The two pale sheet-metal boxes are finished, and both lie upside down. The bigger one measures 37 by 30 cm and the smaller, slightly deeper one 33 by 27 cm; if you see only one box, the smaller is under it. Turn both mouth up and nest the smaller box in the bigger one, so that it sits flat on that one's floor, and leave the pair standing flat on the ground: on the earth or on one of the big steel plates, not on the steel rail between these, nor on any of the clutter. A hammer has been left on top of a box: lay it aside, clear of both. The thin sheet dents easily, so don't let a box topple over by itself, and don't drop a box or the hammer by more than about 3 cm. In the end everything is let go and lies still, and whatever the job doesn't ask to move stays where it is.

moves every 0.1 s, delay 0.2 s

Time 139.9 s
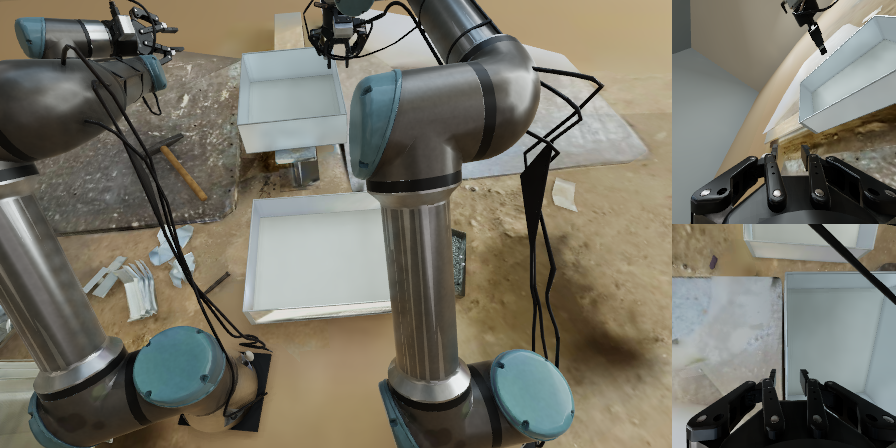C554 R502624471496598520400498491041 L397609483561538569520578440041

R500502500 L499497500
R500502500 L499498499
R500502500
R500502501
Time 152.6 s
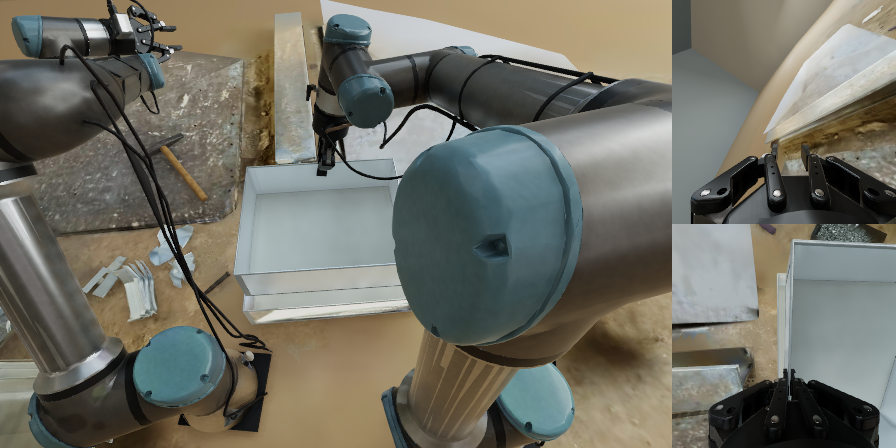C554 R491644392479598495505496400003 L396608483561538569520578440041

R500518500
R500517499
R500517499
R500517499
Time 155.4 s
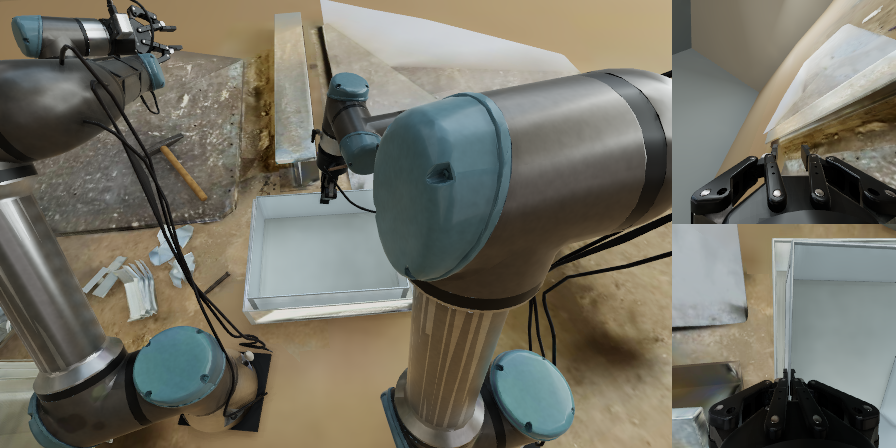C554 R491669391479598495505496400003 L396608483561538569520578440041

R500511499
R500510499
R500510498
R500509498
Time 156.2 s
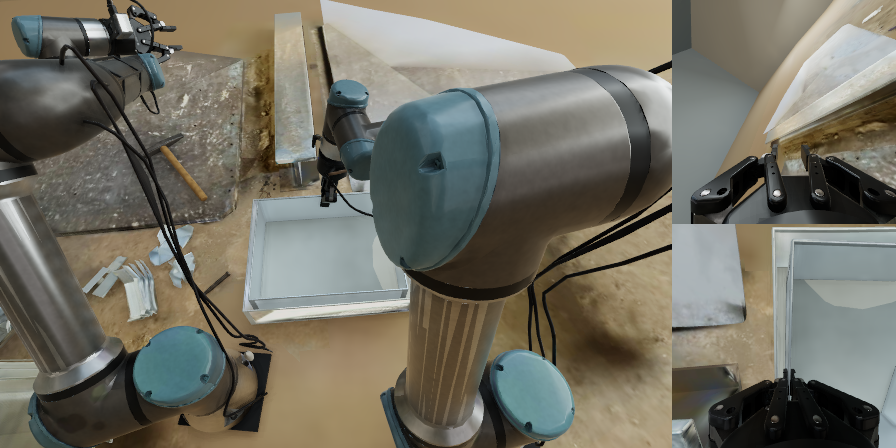C554 R491673391479598496505497400003 L396608483561538569520578440041

R500499499
hold
hold
hold
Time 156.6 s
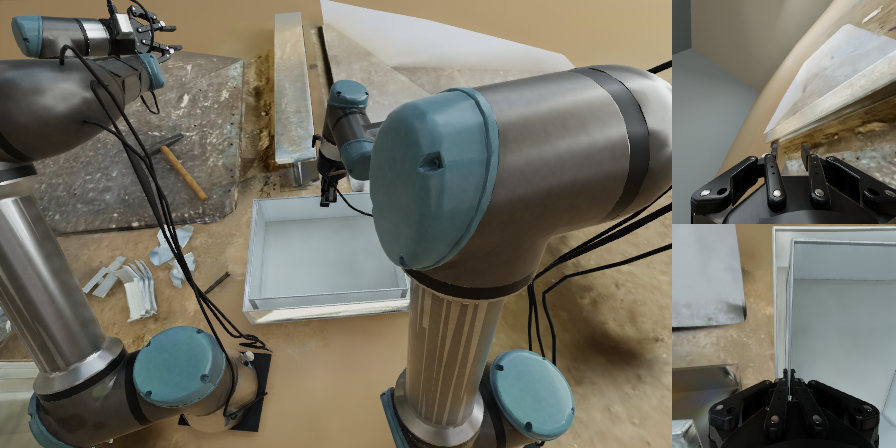C554 R491673391479598496505497400003 L396608483561538569520578440041

hold
hold
R501499500500500500514
R501500500500500500509
R501500500500500500509
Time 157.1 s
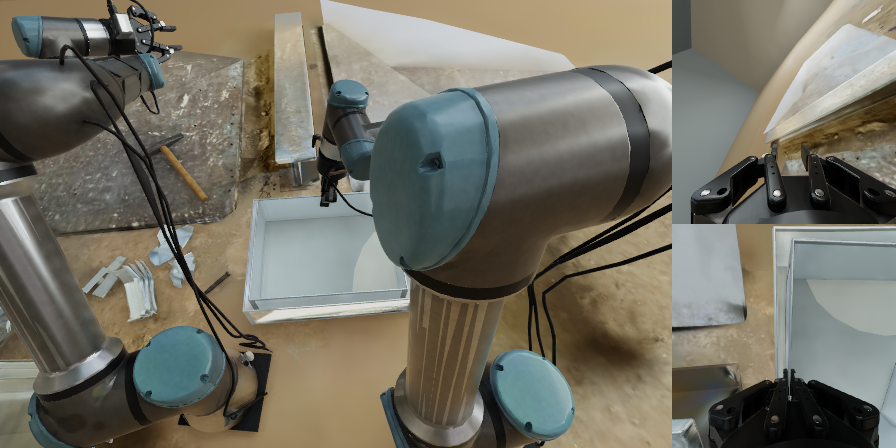C554 R491673391479598496505497400003 L396608483561538569520578440041

R501500500500500500509
R501501500
hold
hold
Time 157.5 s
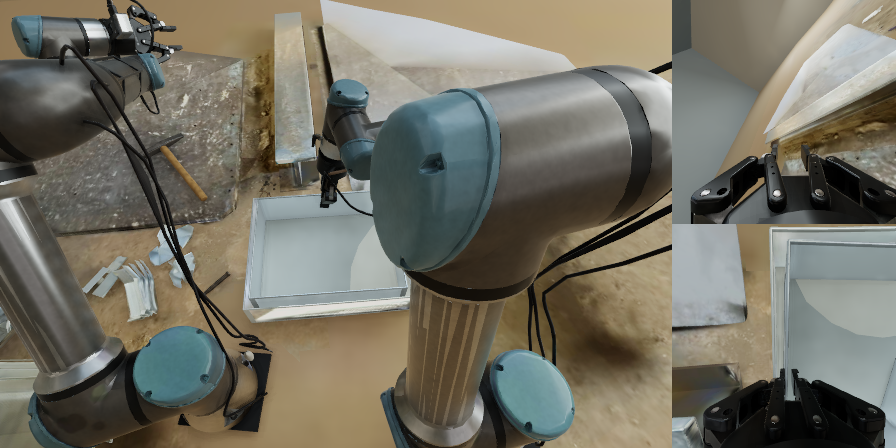C554 R491672391479598496505497400012 L396608483561538569520578440041

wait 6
R500492500
R500484499
R500466499
R499448500
R499435501
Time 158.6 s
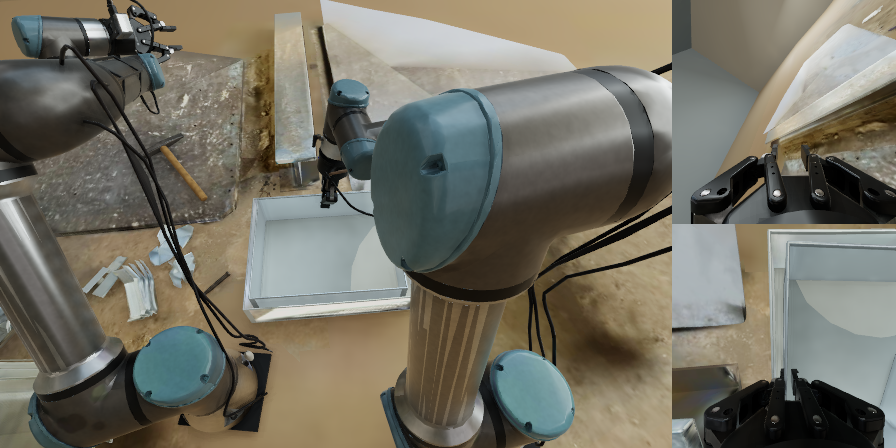C554 R491671391479598496505497400012 L396608483561538569520578440041

R499427501
R500432500
R500439500
R500457500
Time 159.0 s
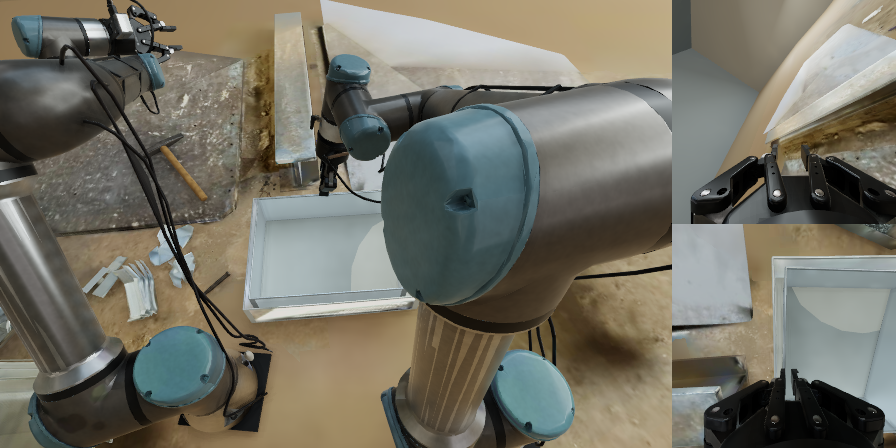C554 R491658391479598496505497400012 L396608483561538569520578440041

R500471500
R500483501
R499491501
R499494501
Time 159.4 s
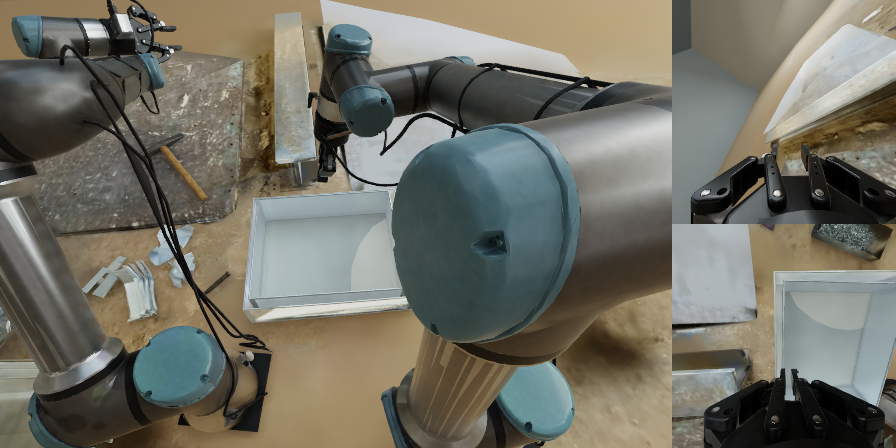C554 R491647391479598496505497400012 L396608483561538569520578440041

R499496501
R499497501
R499497501
R499498501
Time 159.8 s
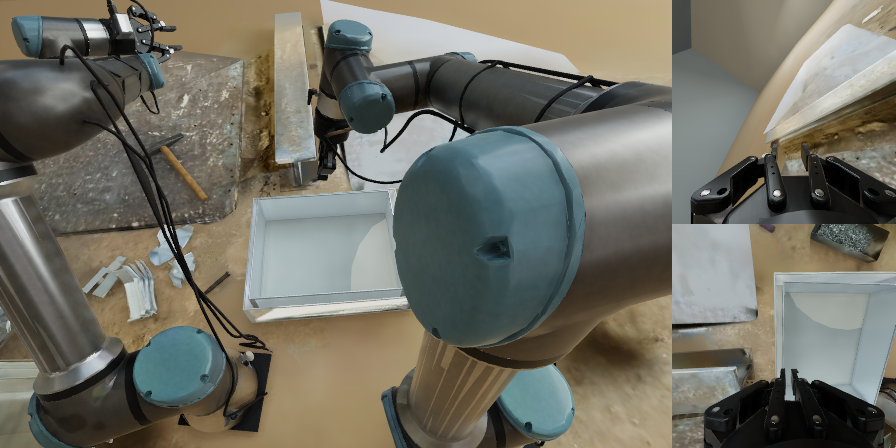C554 R491646391479598496505497400012 L396608483561538569520578440041

R499498501
hold
hold
hold
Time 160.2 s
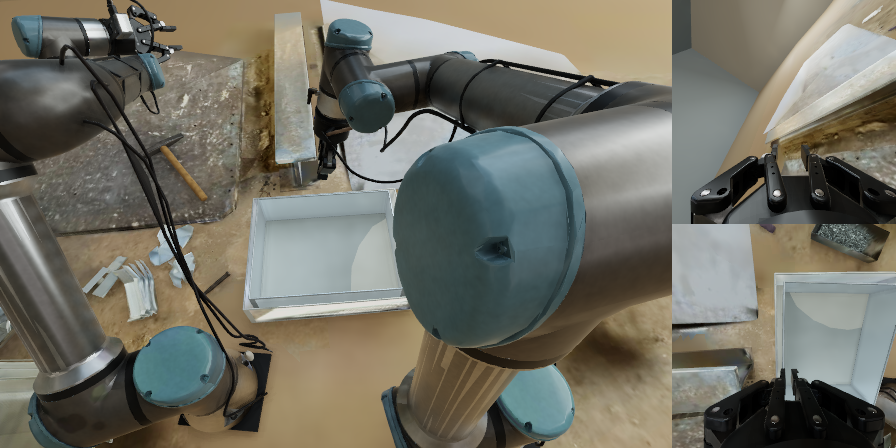C554 R491645391479598496505497400012 L396608483561538569520578440041

hold
hold
hold
hold
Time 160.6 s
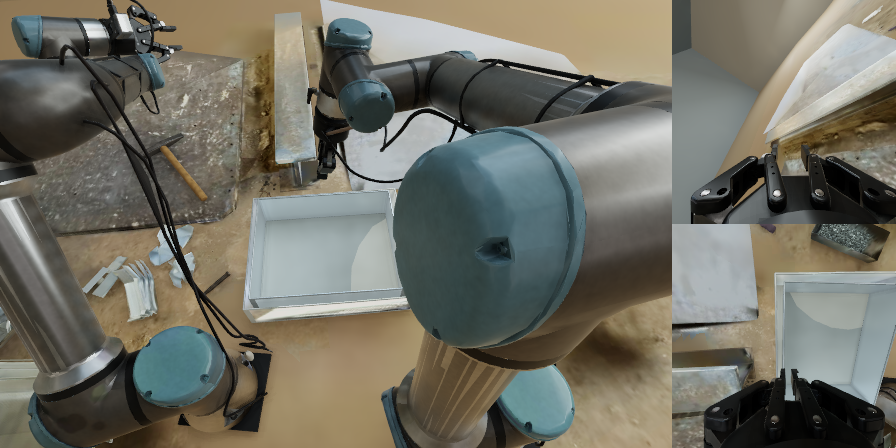C554 R491645391479598496505497400012 L396608483561538569520578440041

hold
hold
hold
hold
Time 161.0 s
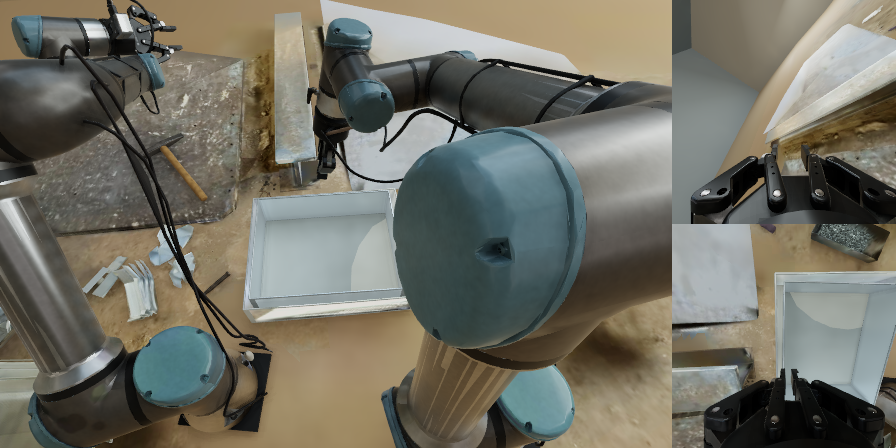C554 R491645391479598496505497400012 L396608483561538569520578440041

done
